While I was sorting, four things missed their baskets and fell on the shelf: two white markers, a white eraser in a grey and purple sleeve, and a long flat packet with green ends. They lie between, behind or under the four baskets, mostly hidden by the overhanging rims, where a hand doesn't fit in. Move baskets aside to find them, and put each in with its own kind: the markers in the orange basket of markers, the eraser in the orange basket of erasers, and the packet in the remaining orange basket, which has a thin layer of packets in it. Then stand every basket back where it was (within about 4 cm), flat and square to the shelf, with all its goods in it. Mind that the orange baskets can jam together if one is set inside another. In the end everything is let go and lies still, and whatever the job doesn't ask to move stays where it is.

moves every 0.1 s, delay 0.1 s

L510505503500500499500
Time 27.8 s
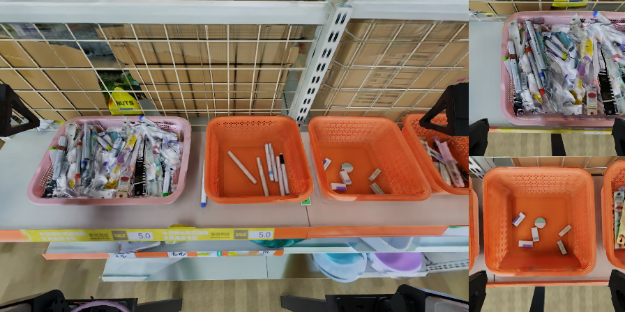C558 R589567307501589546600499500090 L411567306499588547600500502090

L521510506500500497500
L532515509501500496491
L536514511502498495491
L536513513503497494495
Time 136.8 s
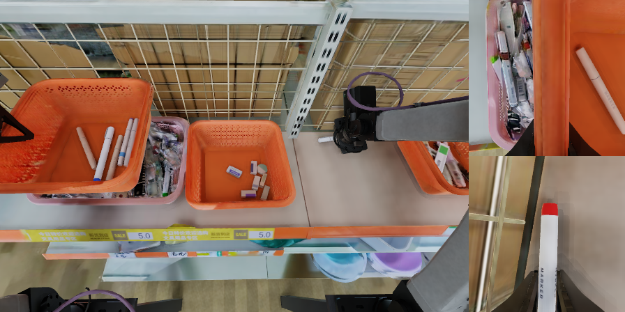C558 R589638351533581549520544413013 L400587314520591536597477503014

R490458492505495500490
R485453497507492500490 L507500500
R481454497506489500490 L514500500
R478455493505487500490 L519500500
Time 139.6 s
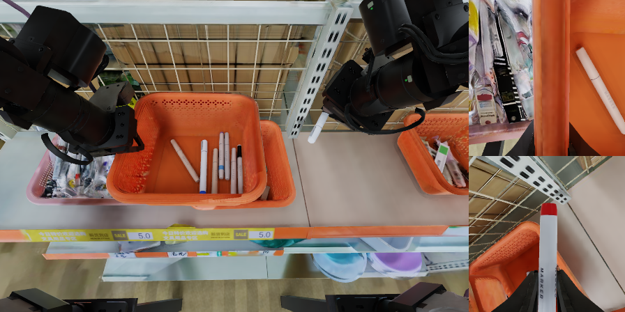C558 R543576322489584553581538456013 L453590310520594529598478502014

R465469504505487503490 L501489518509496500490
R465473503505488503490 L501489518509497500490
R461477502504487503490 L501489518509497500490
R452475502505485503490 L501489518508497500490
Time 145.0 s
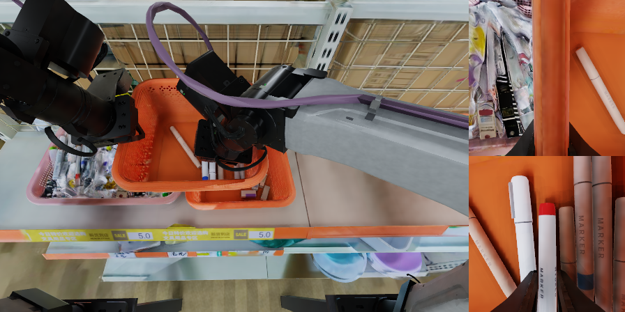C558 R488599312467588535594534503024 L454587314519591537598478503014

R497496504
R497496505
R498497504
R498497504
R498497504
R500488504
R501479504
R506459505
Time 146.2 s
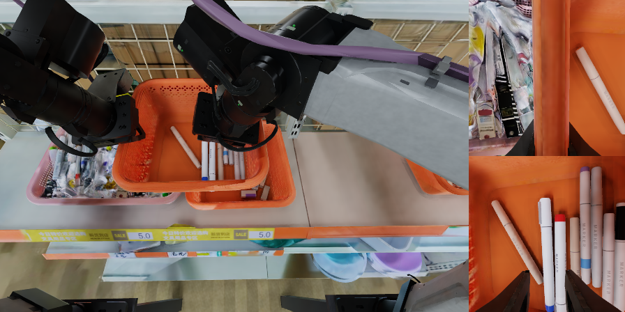C558 R491580314466587537594535503025 L454587314519591537598478503014

R530449504
R537475504498499496500
R541491504499498496500
R540499503500498497500
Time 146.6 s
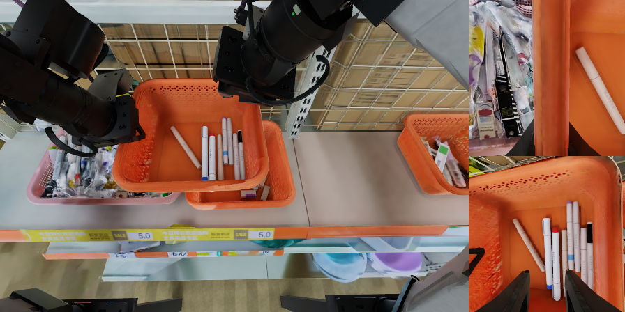C558 R503564317469587538594533501025 L454587314519591537598478503014

R539492504504497500500
R537484506508497504500
R537483509509497505500
R522483510509497505500
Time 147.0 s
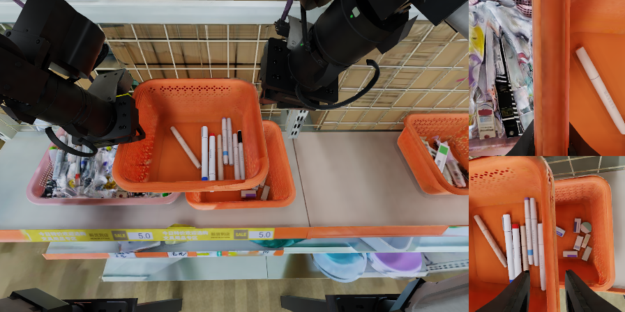C558 R519566316473589537596529500025 L454587314519591537598478503014

R520484513510496505500
R522487514510496505500
R531489513510496505500
R523485513511497505500
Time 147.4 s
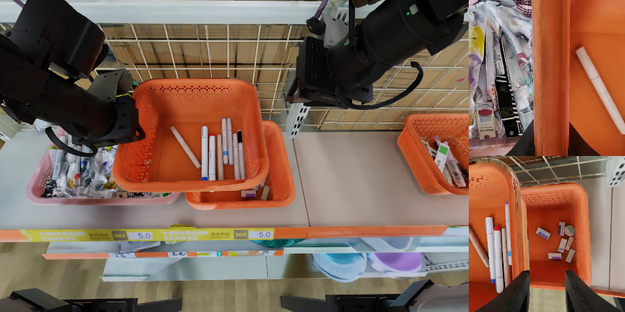C558 R531566318473588539596528501025 L454587314519591537598478503014

R520488513512496505500
R520494515512496505500
R516497515511496504500
R506506517511497504508
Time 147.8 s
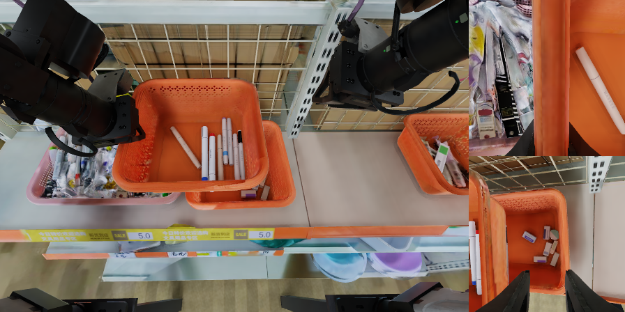C558 R541568319474587541596528502025 L454587314519591537598478503014

R490514518512496504508
R485519517511496505505
R482520520512497505508
R479517522514498506507
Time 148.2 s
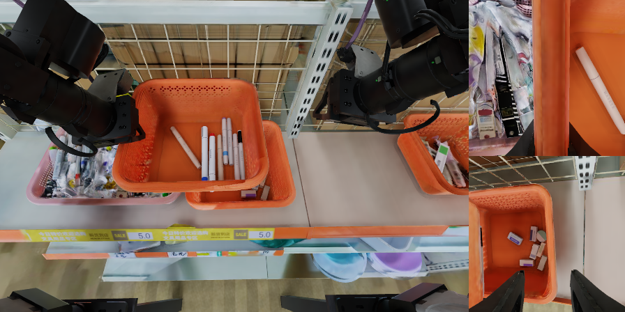C558 R542579319474588540596527503035 L454587314519591537598478503014

R477518522515499506500
R480506522514499506500
R481506524514501506507
R481509525514502506507
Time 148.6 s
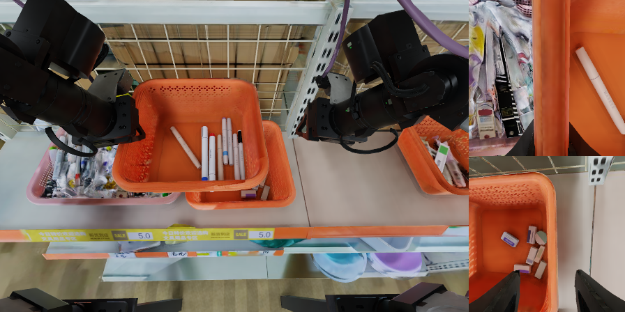C558 R538591321472586542596528508043 L454587314519591537598478503014

R480520522512502505500
R483513520511502505500
R484509522511502505500
R486508522510502505500
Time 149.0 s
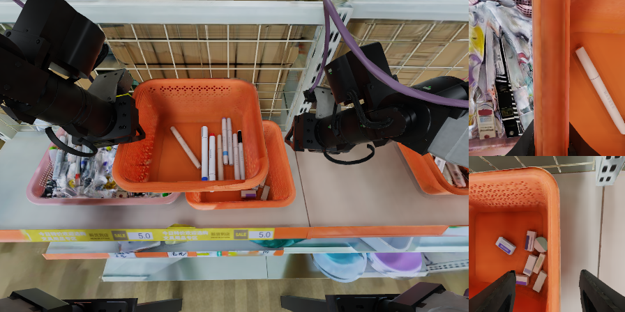C558 R535600322472585545596527509046 L454587314519591537598478503014

R486511520508502504500
R488510518506502504500
R488506517506502504500
R489502516506502504500
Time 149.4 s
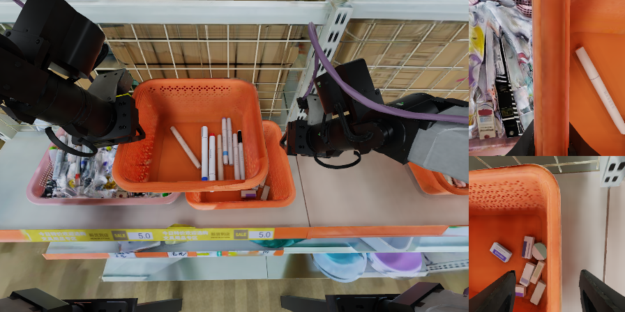C558 R534606323472584546596527509046 L454587314519591537598478503014

R490501514506501503500
R491501513505501503500
R492503512504501503500
R492504511504501503500
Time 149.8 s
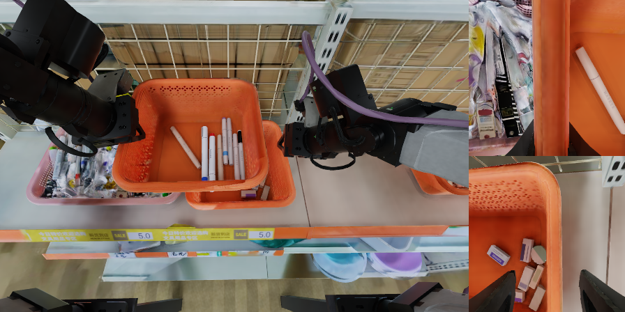C558 R533608324472584546596527509046 L454587314519591537598478503014

R493503511504501503500
R493500511504501503500
R492496512505501503500
R492495511505501503500
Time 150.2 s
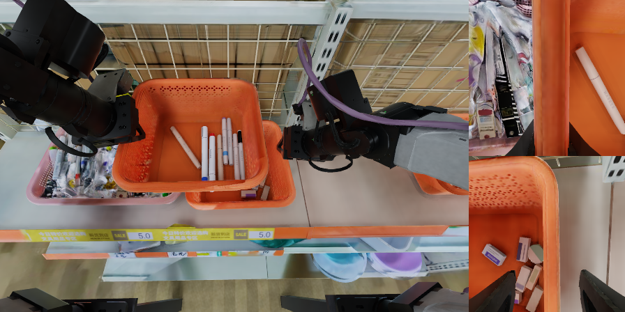C558 R533610323473585545596527508046 L454587314519591537598478503014

R492495511505501503500
R492495511505501503500
R493495511505501503500
R493495511505502503500
R493495511505501503500
R493495511505501503500
R492495511504501503500
R493495511504501504500
R493495511504501503500
R493494511505501504500
R492494511505501504500
R491497510504501503500
R490500509503501503500
R489508507500501502500
R488514507499501502500
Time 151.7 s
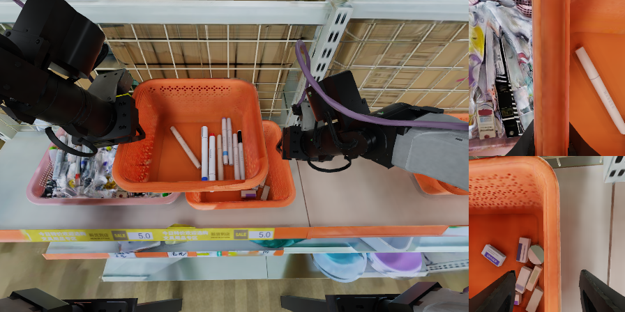C558 R533612323473585544596526508046 L454587314519591537598478503014

R489518506498502501500
R490517506498502501500
R491512507499502501500
R491509508500502502486
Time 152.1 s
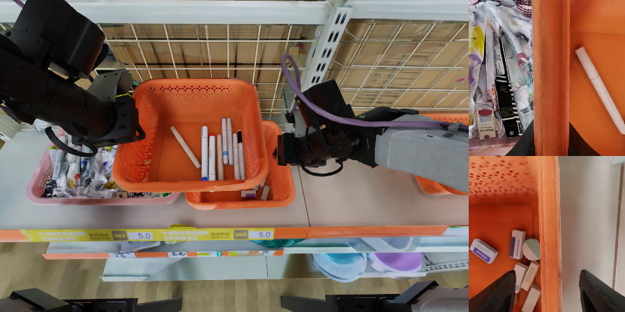C558 R532618322475589539597524507046 L454587314519591537598478503014

R491507508501501502485
R490506508501501502492
R490505507
R490503508502501502500
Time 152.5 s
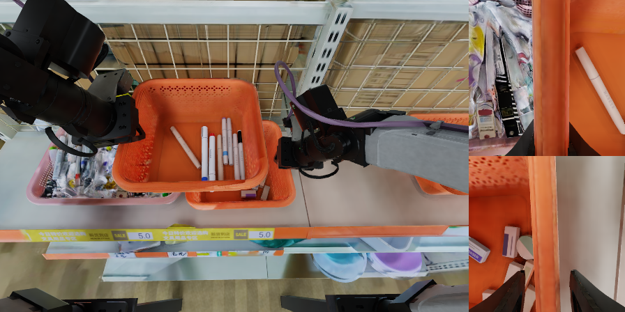C558 R531622321476591535597523506032 L454587314519591537598478503014

R490503508502501502493
R491505508501502502493
R491503508502502502500
R491500509503502503500
